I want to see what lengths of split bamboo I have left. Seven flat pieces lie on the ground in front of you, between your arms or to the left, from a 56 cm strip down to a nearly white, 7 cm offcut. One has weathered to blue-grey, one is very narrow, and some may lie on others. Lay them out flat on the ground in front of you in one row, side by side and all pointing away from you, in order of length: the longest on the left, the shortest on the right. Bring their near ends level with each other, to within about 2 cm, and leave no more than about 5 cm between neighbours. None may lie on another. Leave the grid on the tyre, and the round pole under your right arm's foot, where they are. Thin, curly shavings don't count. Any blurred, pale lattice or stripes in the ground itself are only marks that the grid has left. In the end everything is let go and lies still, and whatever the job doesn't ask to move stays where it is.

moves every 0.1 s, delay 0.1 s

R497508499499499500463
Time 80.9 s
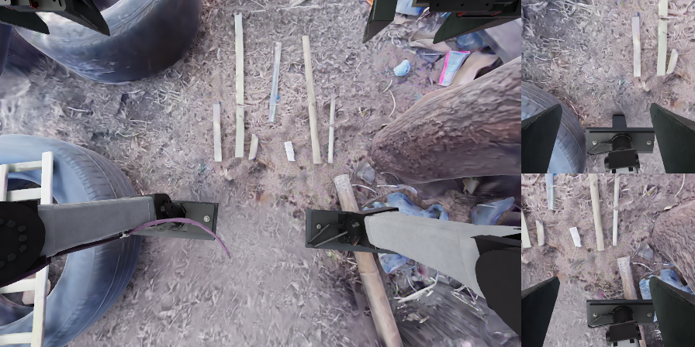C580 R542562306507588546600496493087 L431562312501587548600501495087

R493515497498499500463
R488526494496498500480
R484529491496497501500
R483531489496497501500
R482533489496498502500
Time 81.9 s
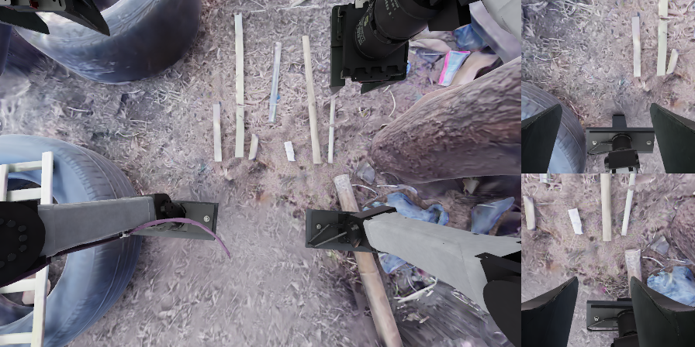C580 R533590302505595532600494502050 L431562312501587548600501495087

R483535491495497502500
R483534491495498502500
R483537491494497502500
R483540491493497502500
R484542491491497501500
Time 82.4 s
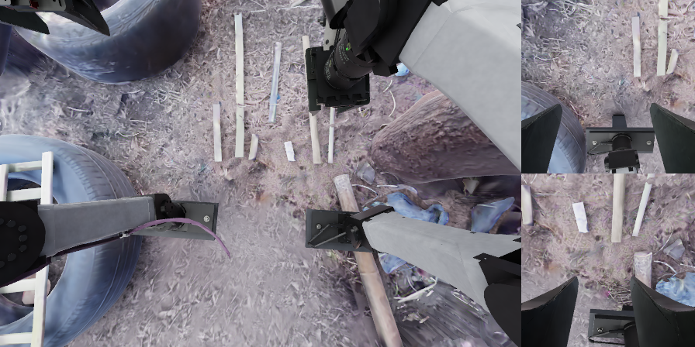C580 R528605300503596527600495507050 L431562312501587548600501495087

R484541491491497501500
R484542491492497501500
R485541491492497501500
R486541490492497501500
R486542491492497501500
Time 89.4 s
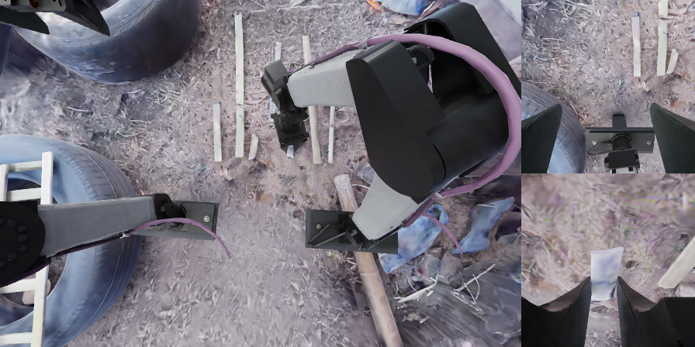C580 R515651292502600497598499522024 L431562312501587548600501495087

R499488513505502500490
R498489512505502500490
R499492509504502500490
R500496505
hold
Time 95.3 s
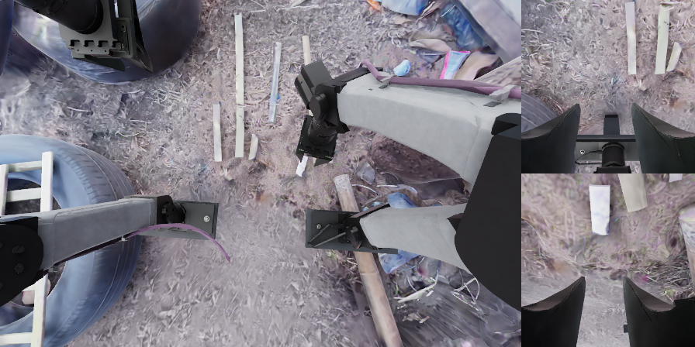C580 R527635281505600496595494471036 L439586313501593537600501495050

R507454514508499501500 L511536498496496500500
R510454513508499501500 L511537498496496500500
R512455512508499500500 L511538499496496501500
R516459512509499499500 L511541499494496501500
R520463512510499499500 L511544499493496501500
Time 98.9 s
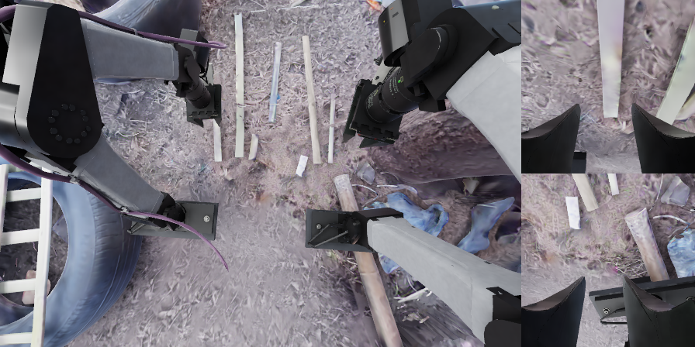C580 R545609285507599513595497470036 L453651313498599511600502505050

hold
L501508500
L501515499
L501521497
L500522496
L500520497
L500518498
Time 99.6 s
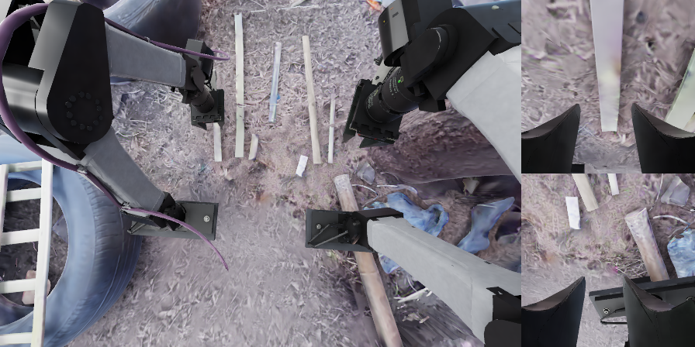C580 R545609285507599513595497470036 L453659313498599512600501505050

L500515499
L500513499
L499510499
L499508499
L500504499
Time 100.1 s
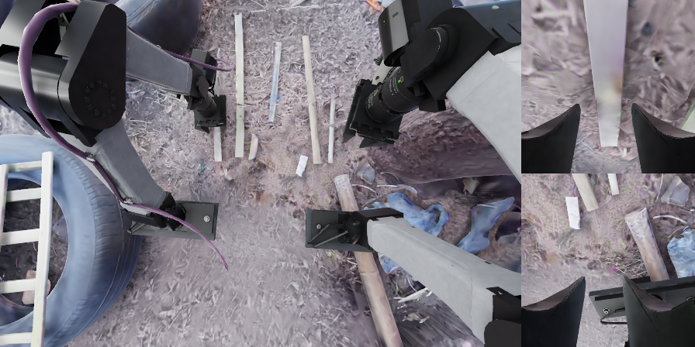C580 R545609285507599513595497470036 L453664313498599511600501505050

hold
hold
hold
hold
L500501500500500500460
L500500500500500500460
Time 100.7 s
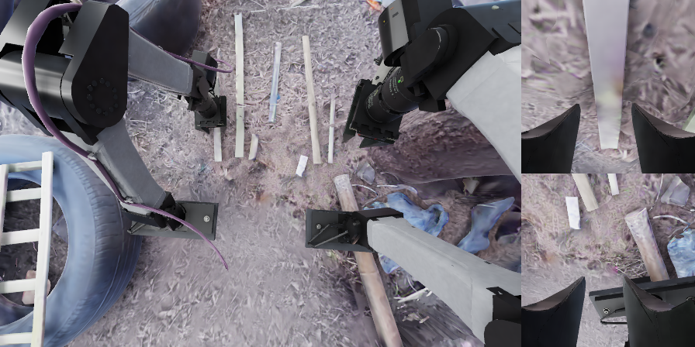C580 R545609285507599513595497470036 L453665313498599511600502505032

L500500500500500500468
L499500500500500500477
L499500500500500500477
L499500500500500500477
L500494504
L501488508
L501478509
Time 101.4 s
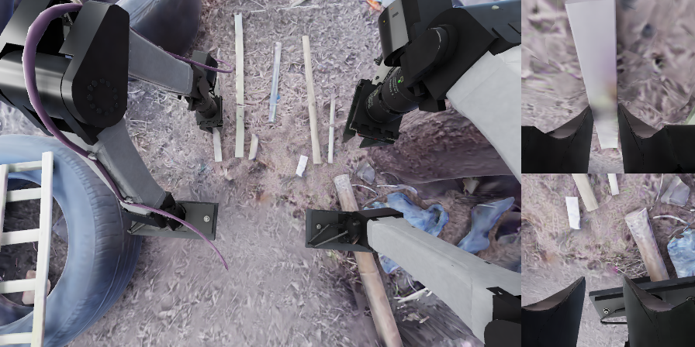C580 R545609285507599513595497470036 L453665312498600509600502505024

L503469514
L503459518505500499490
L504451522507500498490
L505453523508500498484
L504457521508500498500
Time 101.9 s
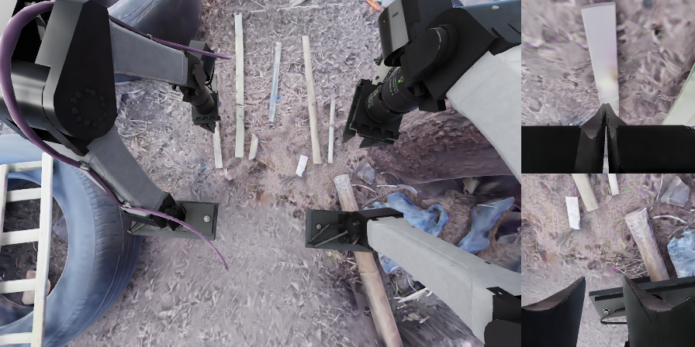C580 R545609285507599513595497470036 L453654312497600506600503505000

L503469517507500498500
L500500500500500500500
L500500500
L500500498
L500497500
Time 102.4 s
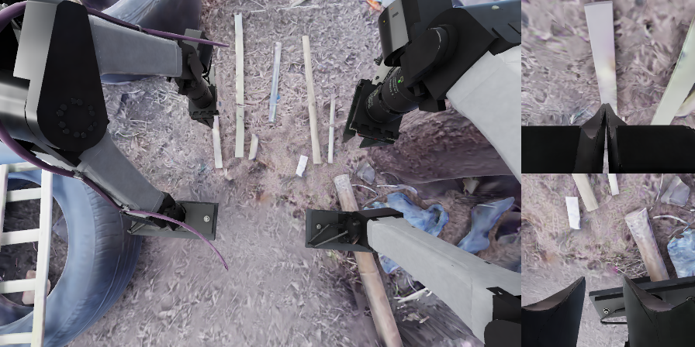C580 R545609285507599513595497470036 L453651312497600506600503505000

L500497501
L500497501
L500497501501500500540
L500497501501500500540
L500497501501500500536
L500497501501500500511
L500497501501500500506
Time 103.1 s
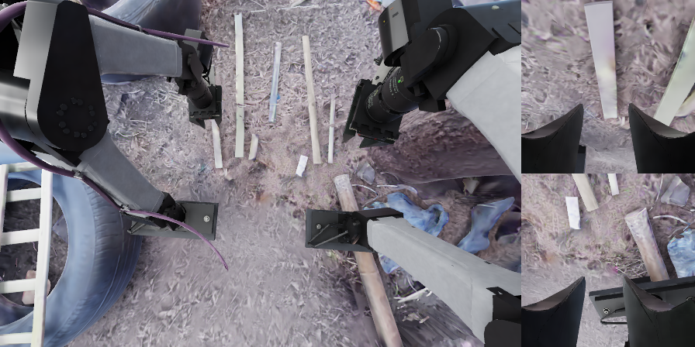C580 R545609285507599513595497470036 L453651312497600506600503505050

L500497501
L500497501
L500497501
L500502497503498499500
L499506492505497499500
L498515490505496499500
L499520492504496499500
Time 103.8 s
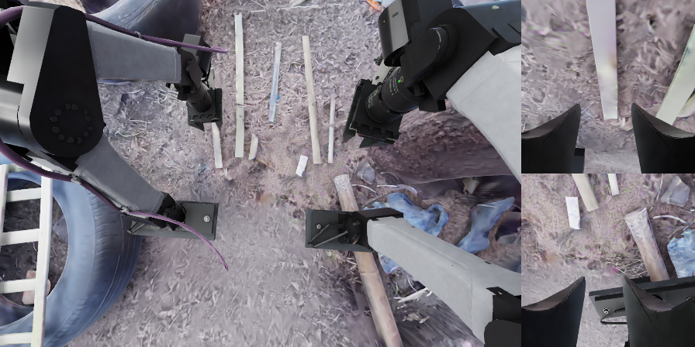C580 R545609285507599513595497470036 L453653310498599510600502507050

L499516494502497500500
L499516495
L499518497
L499520496500499501500
L498517493
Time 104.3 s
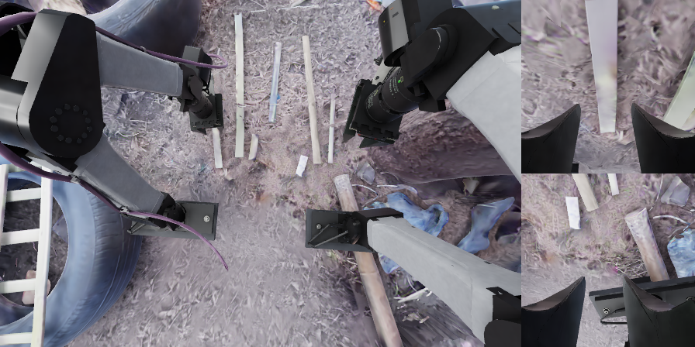C580 R545609285507599513595497470036 L453658310499599515600500509050

L498515492
L498515495
L498517495
L497516494497499501500
L498515495
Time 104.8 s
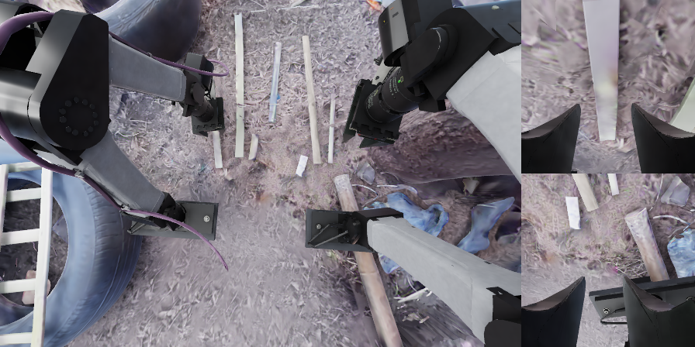C580 R545609285507599513595497470036 L453661309499599514600500510050

L498515496
L498513496
L498511495
L498509495
L498509496
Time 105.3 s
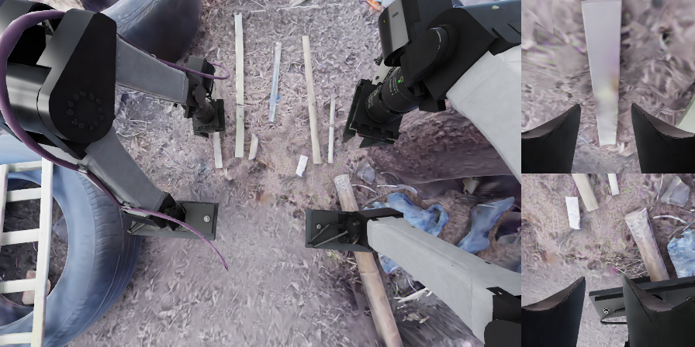C580 R545609285507599513595497470036 L453663309499599514600500510050

L498509496
L498509496
L498506496
L498503498
hold
hold
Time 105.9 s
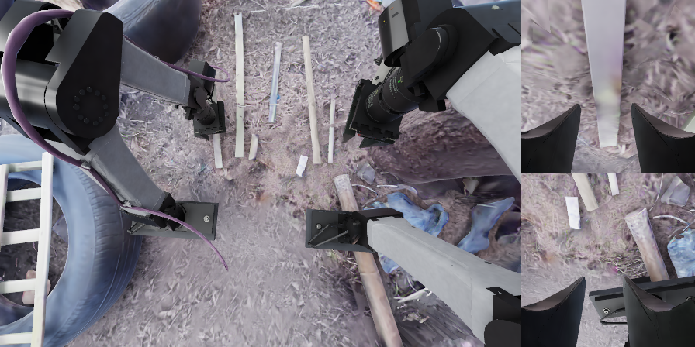C580 R545609285507599513595497470036 L453665308498599513599500510050

hold
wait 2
L500503500500500500494
L500505500500500500494
L500504499500500500460
L500504499500500500460
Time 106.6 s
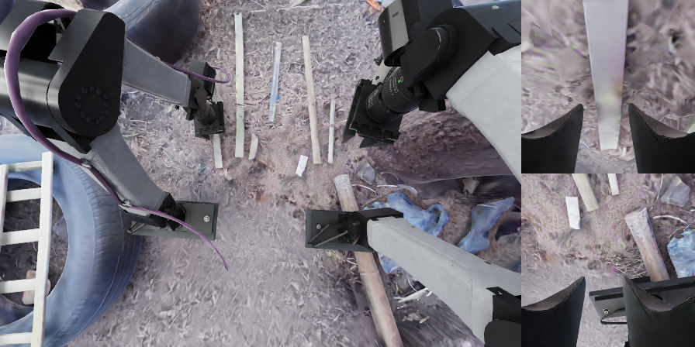C580 R545609285507599513595497470036 L452665308496599514599503511028

L503503498499500499473
L504503498499500498478
L504503498499501498478
L504503498499501497478
L505497502
L506491506
L506481506
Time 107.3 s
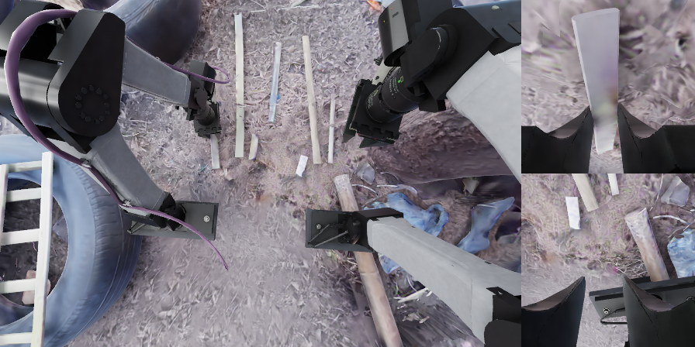C580 R545609285507599513595497470036 L451665308495599513599504511023

L507471509
L508461513504501497490
L509452520506500496490
L509453521507500496490
L509458518507501496490
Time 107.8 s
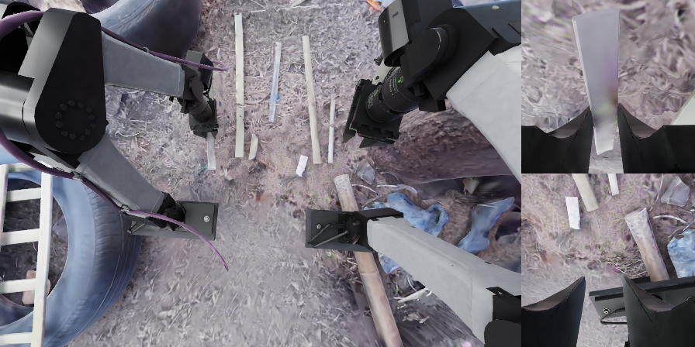C580 R545609285507599513595497470036 L451654307494599508599505511023

L508471515506501496490
L508480513505501496490
L507486512504501496490
L507486510504501496490
L507486511504501496490
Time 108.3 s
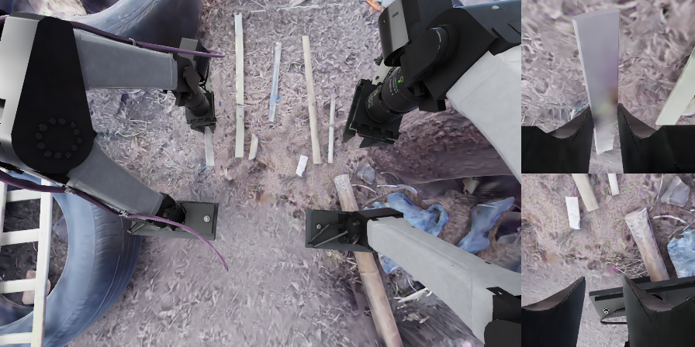C580 R545609285507599513595497470036 L451651307494599510599505511023

L507486511504501497490
L506488510504501497490
L504493506503500498490
L502497502
hold
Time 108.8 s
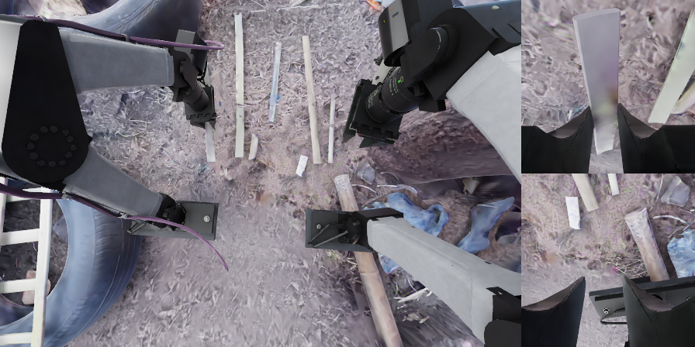C580 R545609285507599513595497470036 L453647310497599514599502511022

hold
hold
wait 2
L507496500500502500490
L515491500500504500490
L529491500500507500490
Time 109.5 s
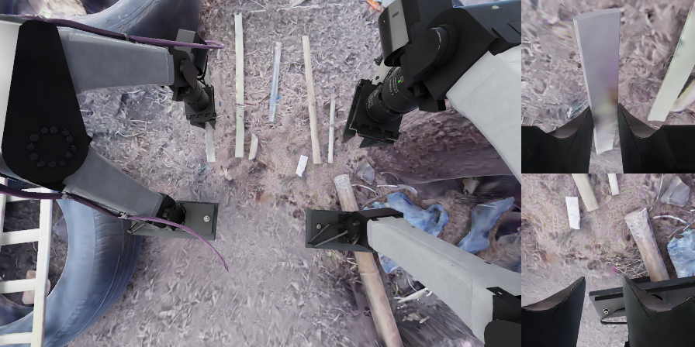C580 R545609285507599513595497470036 L454646309497599512600502509022

L539494500501509500490
L529498500501506500490
L528502497499505501490
L531505496497506501490
L537507496498508501490
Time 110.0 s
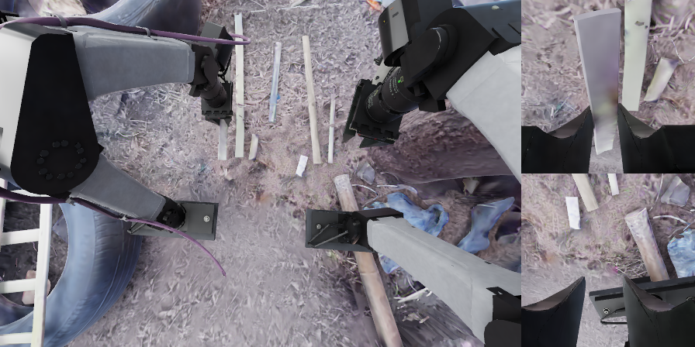C580 R545609285507599513595497470036 L469642311501599515600500496022

L539510495497509502490
L538510493496508503490
L539511494497508503490
L540511495498508502490
L539513495498509503490
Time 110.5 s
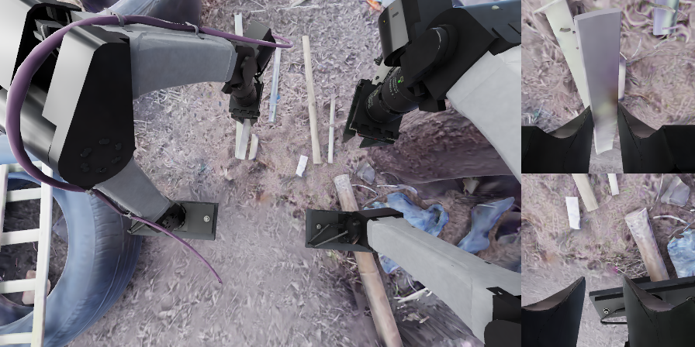C580 R545609285507599513595497470036 L487642311504599515598499481022

L531513495497507503490
L530519495497507504490
L531525496498507503490
L522524495498506503490
L518528494498505504490
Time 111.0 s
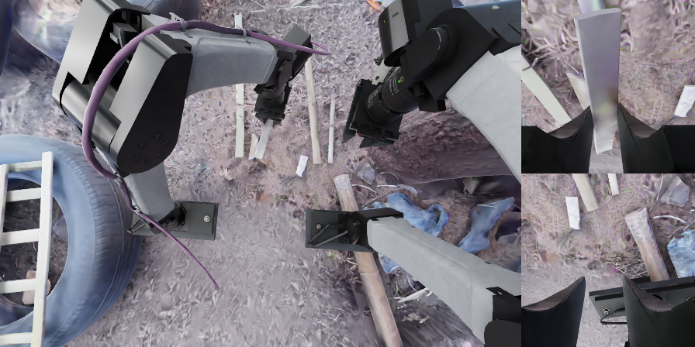C580 R545609285507599513595497470036 L502645310504599513595500469022

L517529498499504503490
L514528498499503503490
L509529496498503503490
L506528498499502503490
L506528499
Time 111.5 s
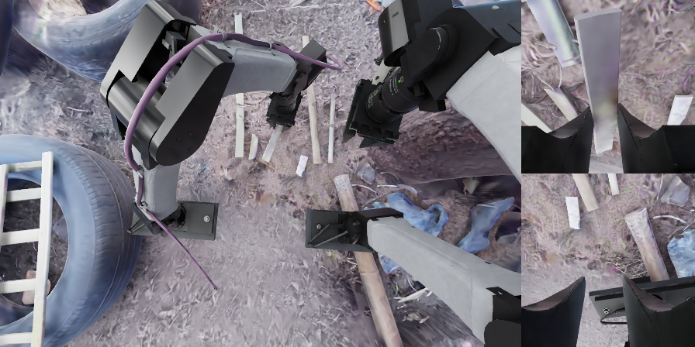C580 R545609285507599513595497470036 L508652310505599512594500465022

L502523497499502503490
L501522496499501503490
L500521498
L500523497
L499523496499501503490
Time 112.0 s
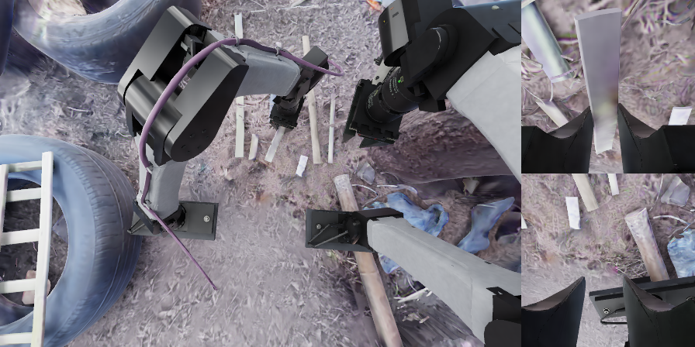C580 R545609285507599513595497470036 L509655310505599512593500464022

L499523496499501503490
L498523496499501503490
L497521496499501503490
L497518496499501503490
L496516495499501503490
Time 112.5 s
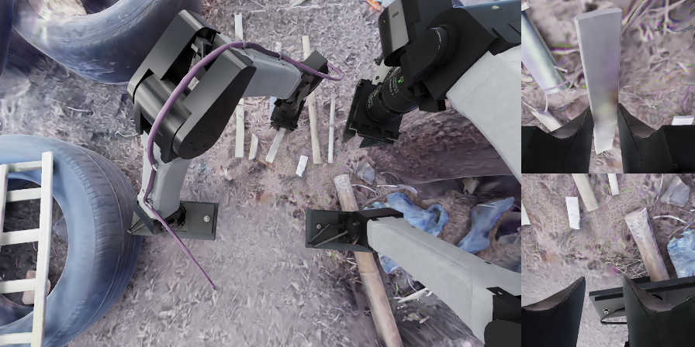C580 R545609285507599513595497470036 L510658310505599513593500464022

L496516495498501503490
L496516495498501503490
L496516495498501503490
L496513496499501503490
L498507497
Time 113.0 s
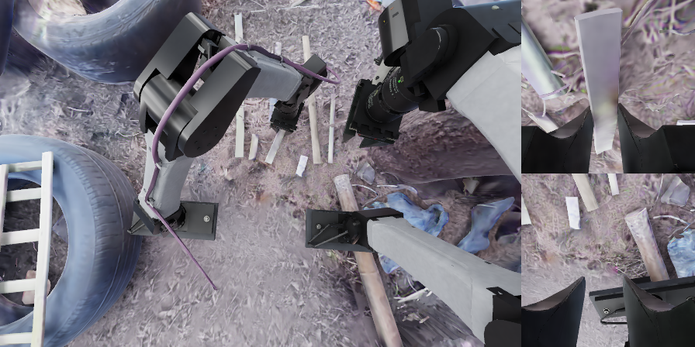C580 R545609285507599513595497470036 L509661309504599511593501464022

L498503499
L498502499
L498503499
L498502499
L498502499
L498502499
L498502499
L498502499
L498502499
L498502499
L498502499
L498502499
L498501499
L498501499
L498501499
L498501499
L498501499
L498501499
L498497499
L498493499
L498494499
L500494500
L499494500
L500494500
L500494500
L500494500
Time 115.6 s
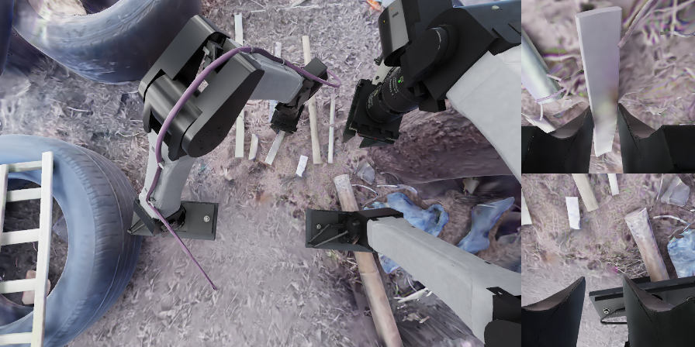C580 R545609285507599513595497470036 L509662309503599512593502463022

L501494501
L504494502
L504494502
L504494502
L504494502
L504494502
L504495502
L504495502
L503495502
L503495502
L503497501
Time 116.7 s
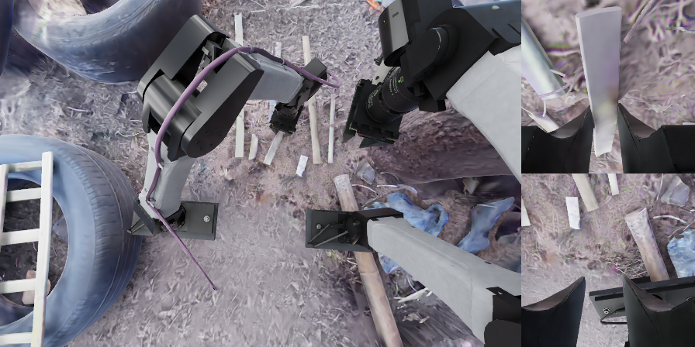C580 R545609285507599513595497470036 L509661309502599512593503463022

L502499501
hold
hold
L501500501500500499514
L501500501500500499514
L500500500500500500512
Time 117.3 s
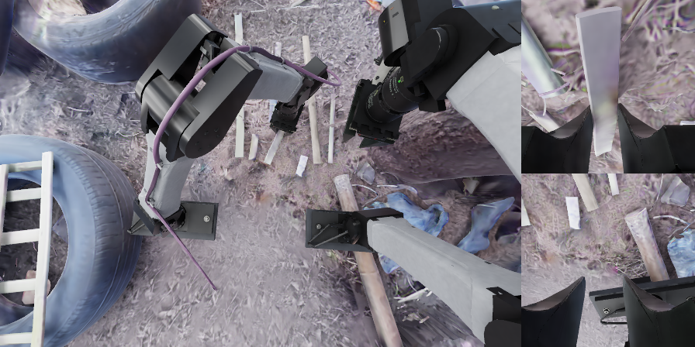C580 R545609285507599513595498470036 L509661309503599512593502463035

hold
hold
hold
L503494504
L507488507
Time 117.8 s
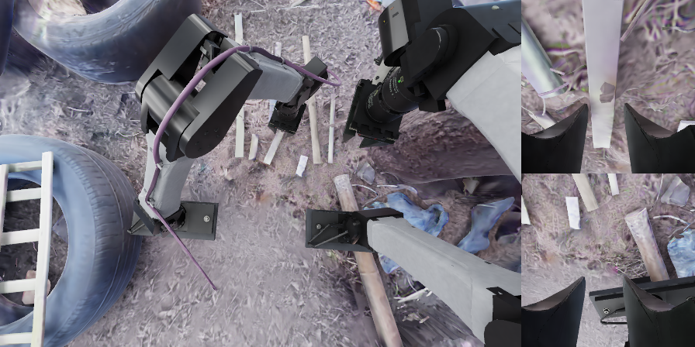C580 R545609285507599513595498470036 L509660309502599511593502463035

L507480510
L505477511502499498500
L495474515501497499520
L489470521502495498520
L481473530503492498511
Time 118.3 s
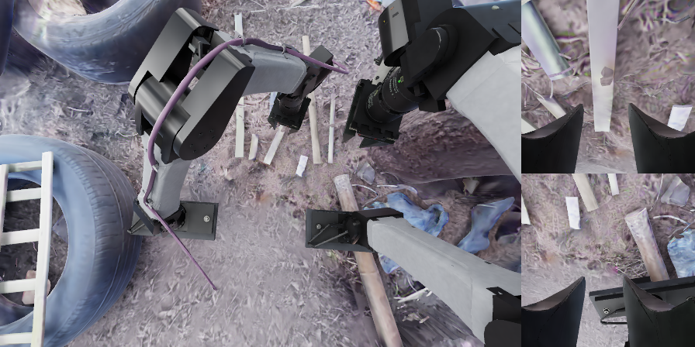C580 R545609285507599513595498470036 L509652311501599510593502464055

L474477535503490498500
L475483533502491498500
L474490532502491499500
L473494532502491499500
L472495533502491499500
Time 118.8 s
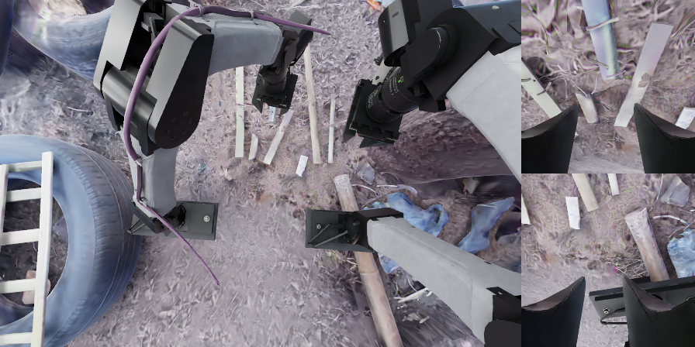C580 R545609285507599513595498470036 L498646323502599512597501477055

L470497534502491500500
L470499535502491500500
L470502532501491500500
L469507531500491501500
L470513527499492501500
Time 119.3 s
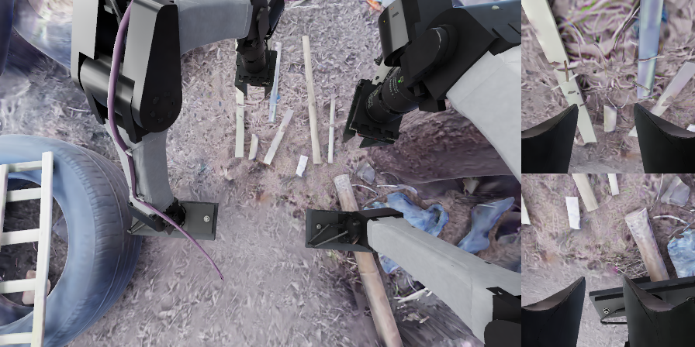C580 R545609285507599513595498470036 L487641336502599517600500491055

L473518522498493502500
L481519512496495502500
L485519510496496502500
L486518510497497502500
L485519511498496502500
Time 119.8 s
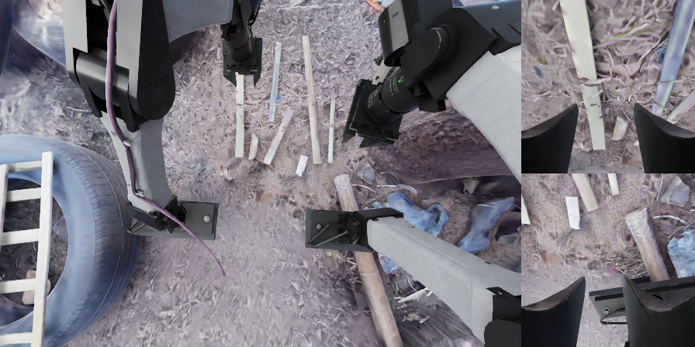C580 R545609285507599513595498470036 L480642343501598517600500498055

L485519509497496502500
L486519508497497502500
L488520507497497502500
L488521506497497502500
L488522506497497502500
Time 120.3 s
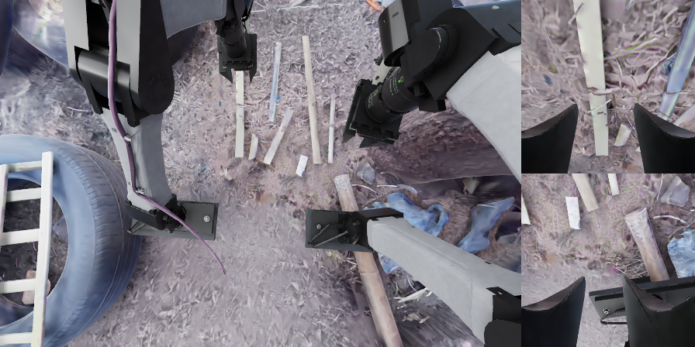C580 R545609285507599513595498470036 L477643346500598518600500501055

L489522505497497502500
L491519504497498502500
L493518503498499502500
L494517502
L494517501498499502500
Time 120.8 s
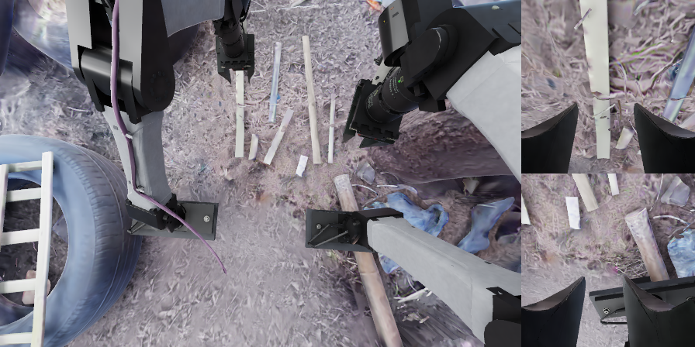C580 R545609285507599513595498470036 L476644347500599517600500503055

L494517501497499502500
L494517502498499502500
L494514502
L495508501
L497503501
L498501501
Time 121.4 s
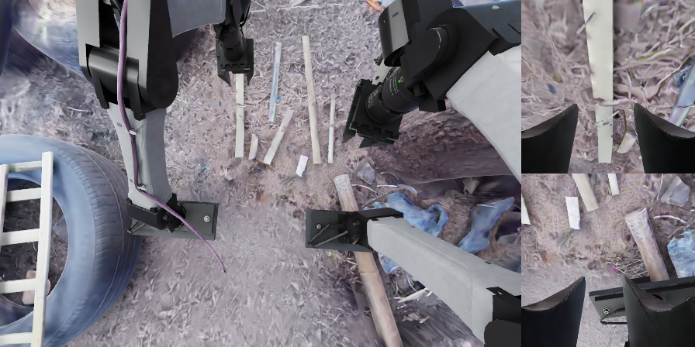C580 R545609285507599513595498470036 L474648347499599515600501503055

hold
hold
hold
hold
hold
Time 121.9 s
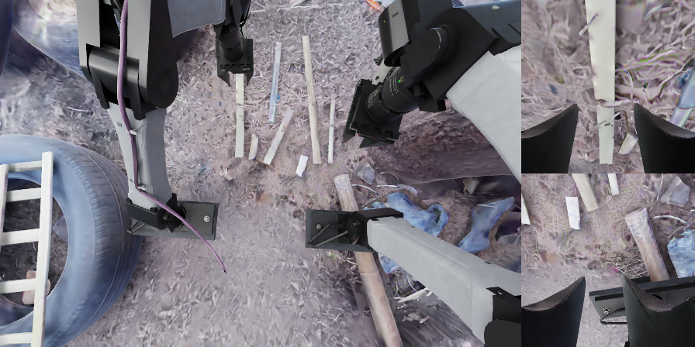C580 R545609285507599513595498470036 L474648347498599515600502503055

L498507501
L496514501500499499500
L495521499
L495524494497499500500
L496521489496500501500
L498519488496500501500
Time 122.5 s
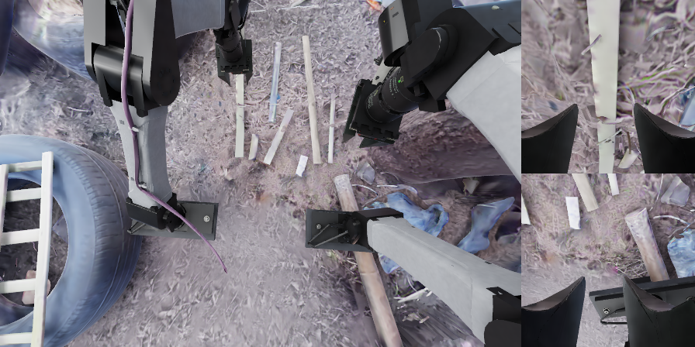C580 R545609285507599513595498470036 L473654350498598518600501505055

L498516490497500500500
L499515491
L498513490496500500500
L498512490496500501500
L498512491
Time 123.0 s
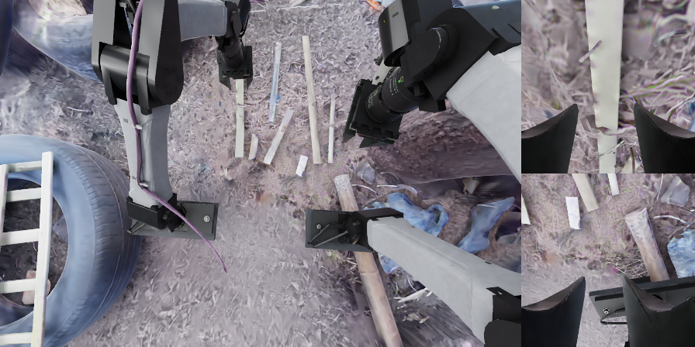C580 R545609285507599513595498470036 L473658349498599517600501505055

L499512492
L499511493
L499511492
L498509492
L498507491
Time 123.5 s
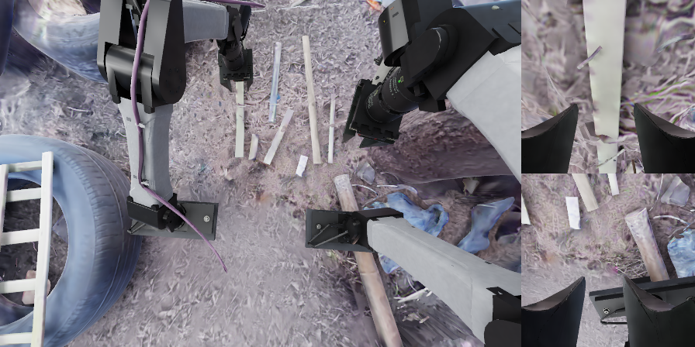C580 R545609285507599513595498470036 L473660349498599517600501505055

L499505491
L498505491
L498505491
L498505491
L499503493
L500502496
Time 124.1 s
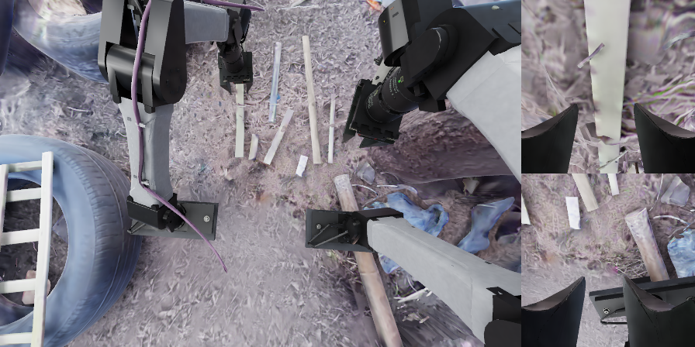C580 R545609285507599513595498470036 L472662348498599515600502505055

hold
hold
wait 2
L501502499500500499494
L501505500500500499494
L500505499500500500460
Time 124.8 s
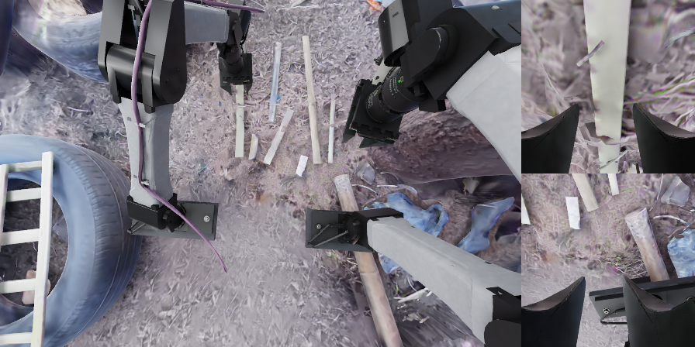C580 R545609285507599513595498470036 L473662347499599515600501504050

L498504499500500501460
L498504498499500501467
L497504497499500501473
L497504497499500501473
L497504497499500502473
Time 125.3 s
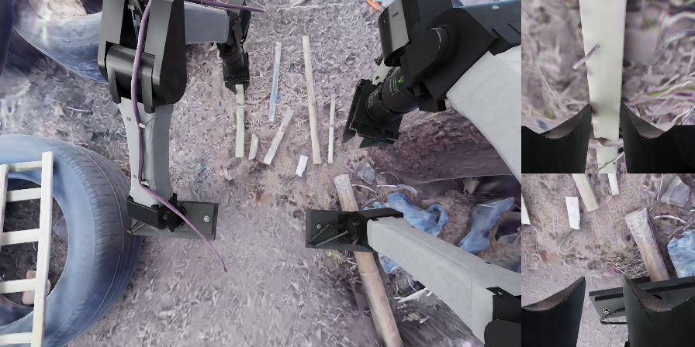C580 R545609285507599513595498470036 L473662348499599516600500504028

L499498501
L500491505
L500480506
L501471507
L502465509
L503459511504499499490
L504463513506499498490
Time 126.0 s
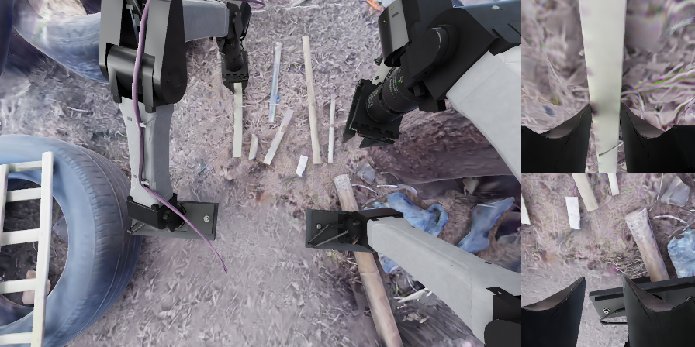C580 R545609285507599513595498470036 L472658346496599510600503504028

L505466515507499498490
L505469517508499498490
L506469517508499498490
L506469518508499498490
L506469518508499497490
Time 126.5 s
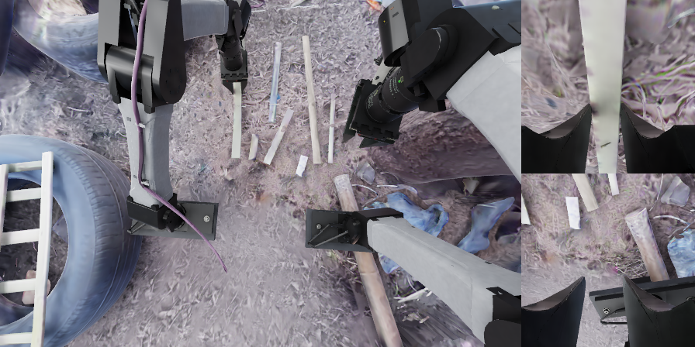C580 R545609285507599513595498470036 L472657345496600508600504504028

L505473517508499498490
L504481511505499498490
L501493504
L499502499
L499505497
